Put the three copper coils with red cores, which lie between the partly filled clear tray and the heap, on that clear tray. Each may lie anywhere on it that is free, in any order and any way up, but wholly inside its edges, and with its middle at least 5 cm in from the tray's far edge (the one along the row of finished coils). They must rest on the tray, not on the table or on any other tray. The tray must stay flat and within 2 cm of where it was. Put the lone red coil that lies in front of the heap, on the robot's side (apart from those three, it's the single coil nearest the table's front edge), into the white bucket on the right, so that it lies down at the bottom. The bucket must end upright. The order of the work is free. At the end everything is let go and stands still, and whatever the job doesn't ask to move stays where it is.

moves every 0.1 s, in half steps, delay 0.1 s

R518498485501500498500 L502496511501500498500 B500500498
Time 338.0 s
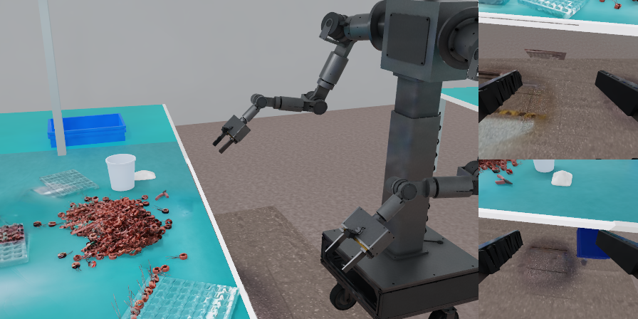C520 R473700833431569477465496594096e600659882 L578709593429566476466498594096e709661637 E500541

R538496471501500496500 L502492524501500496500
R564494449501500492500 L502488541503500492500
R584492433502500488500 L504482553503500491500
R592488425502500490500 L504478565503500491500
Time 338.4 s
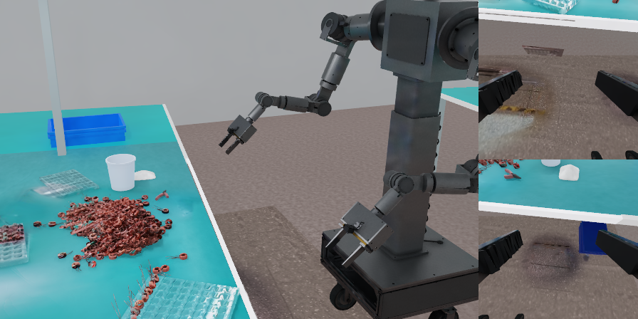C520 R484699825434572478465497594096e605660876 L579708599433570477466498594096e708662640 E500541

R594488424502500490500 L503476573504500489500
R594490424502500488500 L503476578505500487500
R592488423502500488500 L503476578505500487500
R595488422502500488500 L502474575504500489500
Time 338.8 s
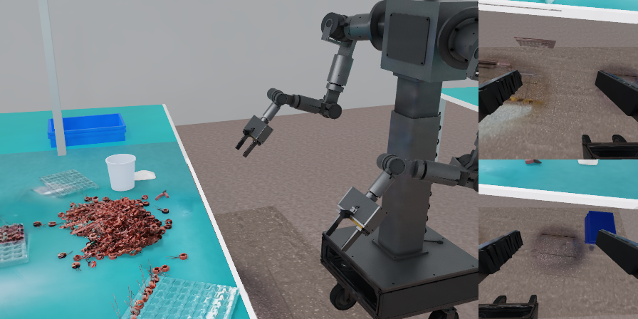C520 R504697809441578480465497594096e616660864 L581703615440577479466499594096e703662649 E500541

R595488422502500490500 L504474576504500489500
R594488424502500490500 L503474578504500489500
R594490424502500488500 L501474577504500489500
R592488423502500488500 L504474576505502487500
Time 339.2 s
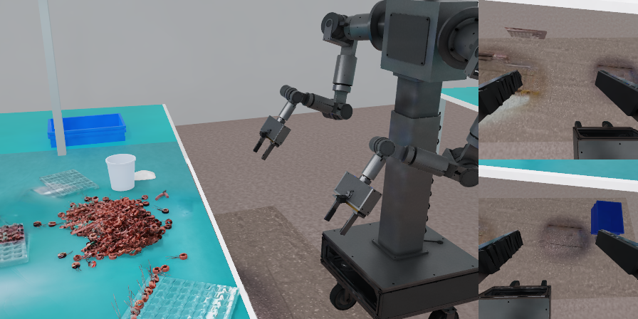C520 R525694792448584483466498594096e626658851 L582698632448584481465500594096e697661658 E500541

R594486424502500490500 L505474574505502487500
R595488422502500490500 L503476567503500491500
R595488422502498488500 L501480562505500491500e473492516
R588488428502498488500e509486469 L501484554503500491500e473492503
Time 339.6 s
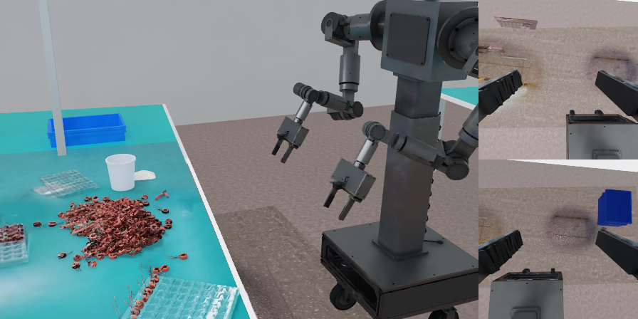C520 R546692776455588485466499594096e635653839 L584693648457589484466500594096e690658667 E500541

R582488434502500490500e498490478 L500482545501500492500
R564490447502500494500 L501486539502500494500
R555492456502500494500 L501488532501500496500
R540494468e484500492 L502492524e487500484
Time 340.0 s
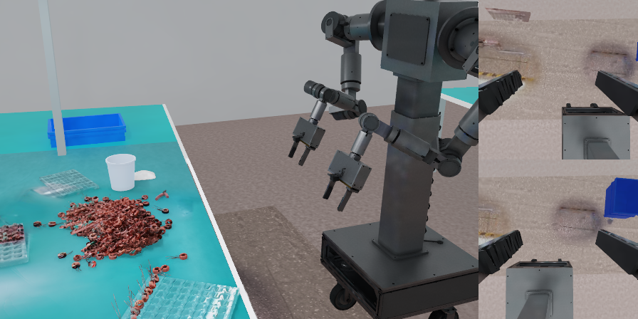C520 R562690763461591486466500594096e638650833 L584690657462591486466500594096e685657669 E500541

R527496478501500496500e469508503 L500494517503500499500e488502474
R507498492 L500496504
hold
hold
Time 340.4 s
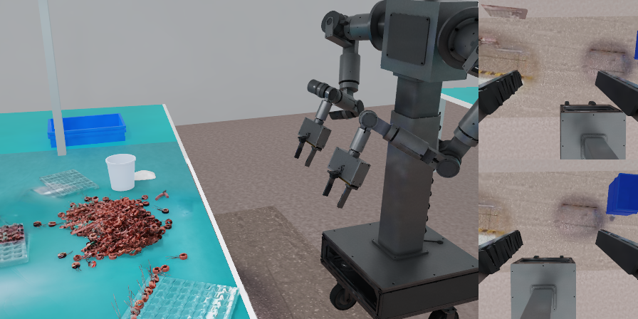C520 R567689759463592487466499594096e635650831 L584689660463592487466500594096e683657667 E500541

hold
B505500500
B510500500
B515500500
B518500500
B520500500
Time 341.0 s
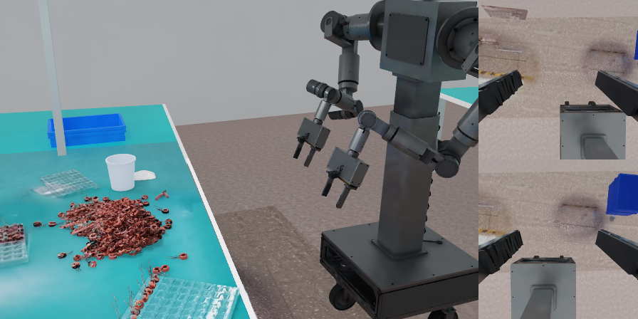C520 R566689758463592487466499594096e633650831 L583689660463592487466500594096e682657667 E500541

B521500500
B521500500
B521500500
B521500500
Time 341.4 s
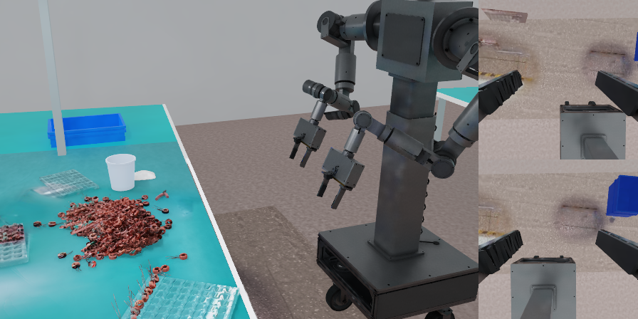C520 R561689757463592487466499594096e629650829 L579689658463592487466500594096e678657665 E500541

B521500500
B521500500
B521500500
B521500500
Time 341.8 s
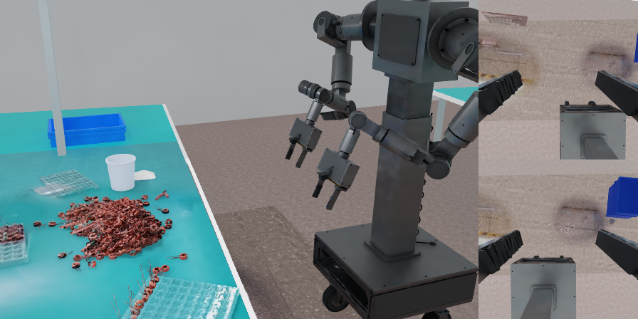C520 R557689755463592487466499594096e625650828 L574689656463592487466500594096e673657664 E500541

B522500500
B522500500
B522500500
B521500500
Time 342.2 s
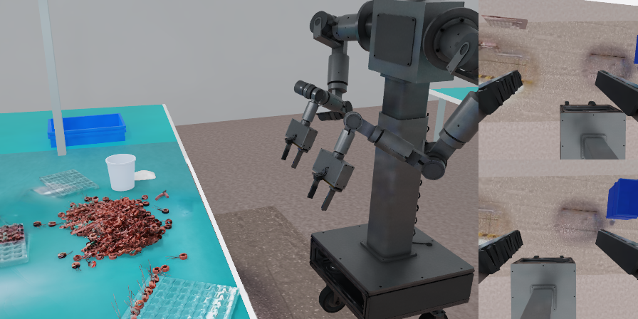C520 R552689753463592487466499594096e620650826 L569689655463592487466500594096e669657662 E500541

B521500500
B521500500
B521500500
B521500500
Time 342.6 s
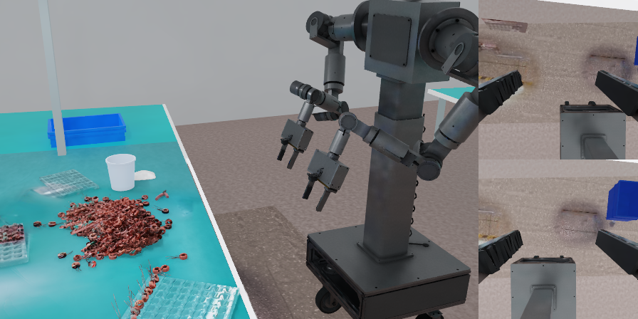C520 R548689752463592487466499594096e615650824 L565689653463592487466500594096e664657660 E500541

B521500500
B521500500
B521500500
B522500500
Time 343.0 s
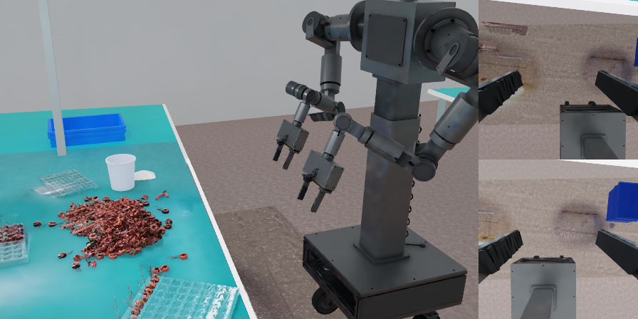C520 R543689750463592487466499594096e611650823 L560689651463592487466500594096e660657658 E500541

B522500500
B522500500
B521500500
B521500500
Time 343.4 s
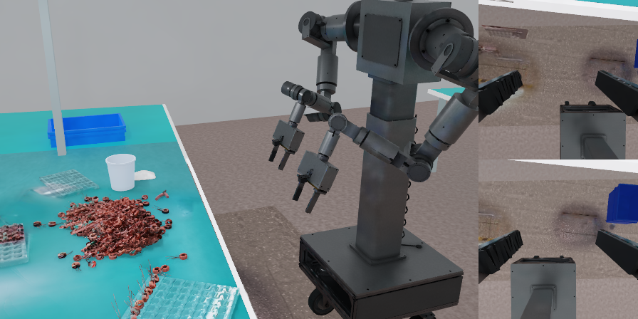C520 R539689748463592487466499594096e606650821 L556689650463592487466500594096e655657657 E500541

B521500500
B521500500
B521500500
B521500500
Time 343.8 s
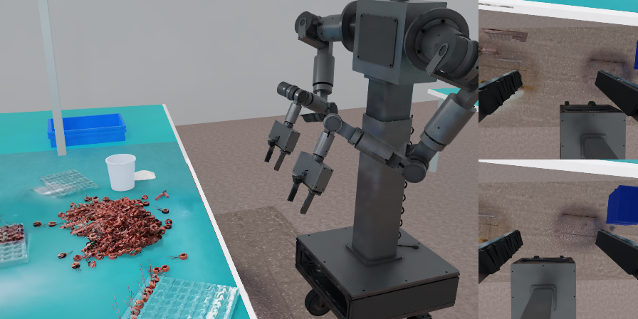C520 R534689747463592487466499594096e602650819 L551689648463592487466500594096e650657655 E500541

B521500500
B521500500
B521500500
B522500500
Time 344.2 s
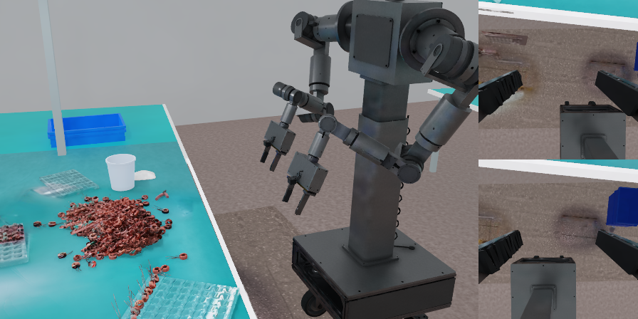C520 R530689745463592487466499594096e597650817 L547689646463592487466500594096e646657653 E500541

B522500500
B522500500
B521500500
B521500500
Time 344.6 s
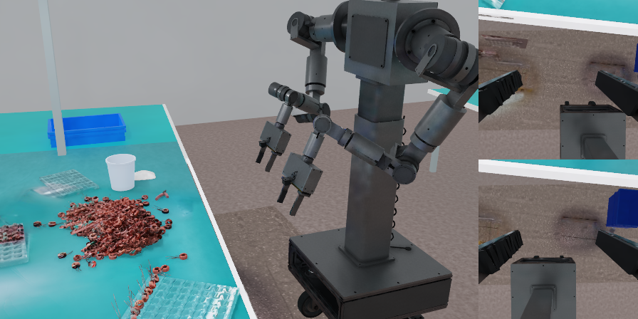C520 R525689743463592487466499594096e593650816 L542689645463592487466500594096e641657652 E500541

B521500500
B521500500
B521500500
B521500500
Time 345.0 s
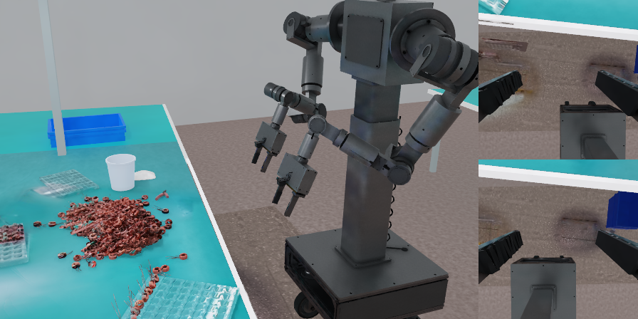C520 R520689742463592487466499594096e588650814 L538689643463592487466500594096e637657650 E500541

B521500500
B521500500
B522500500
B522500500
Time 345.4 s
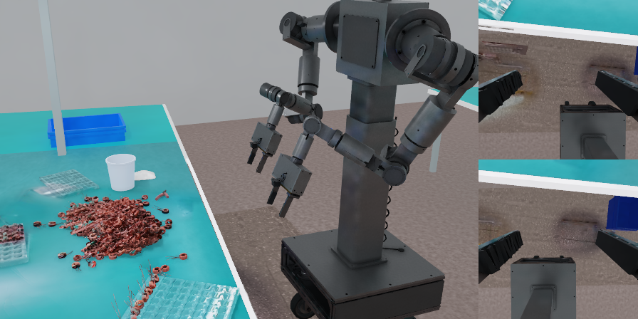C520 R516689740463592487466499594096e584650812 L533689641463592487466500594096e632657648 E500541

B522500500
B521500500
B521500500
B521500500
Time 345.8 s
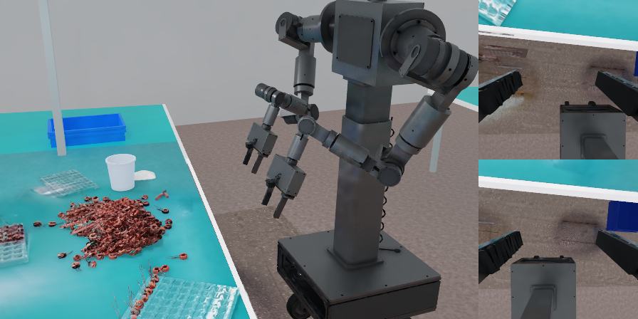C520 R511689738463592487466499594096e579650811 L528689640463592487466500594096e628657647 E500541

B521500500
B521500500
B521500500
B521500500
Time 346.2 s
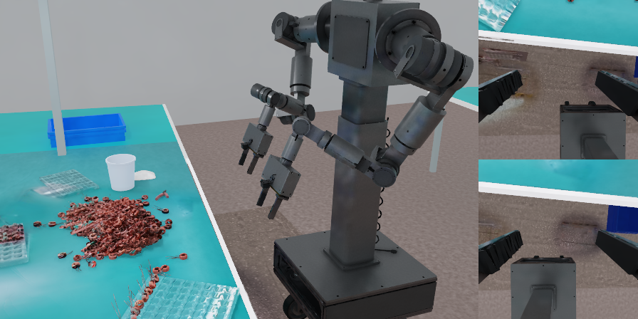C520 R507689736463592487466499594096e574650809 L524689638463592487466500594096e623657645 E500541

B521500500
B522500500
B522500500
B522500500
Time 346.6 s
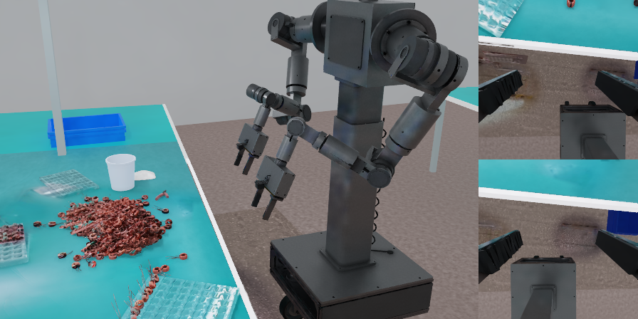C520 R502689735463592487466499594096e570650807 L519689636463592487466500594096e619657643 E500541

B521500500
B521500500
B521500500
B521500500
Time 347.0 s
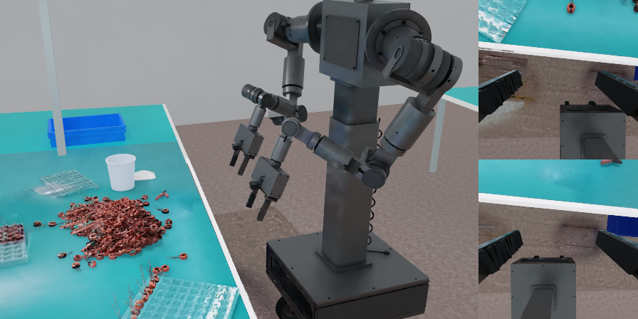C520 R498689733463592487466499594096e565650806 L515689635463592487466500594096e614657642 E500541

B521500500
B521500500
B521500500
B521500500
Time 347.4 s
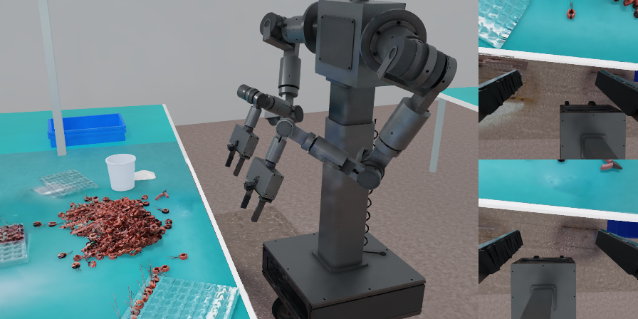C520 R493689731463592487466499594096e561650804 L510689633463592487466500594096e610657640 E500541

B521500500
B522500500
B522500500
B522500500
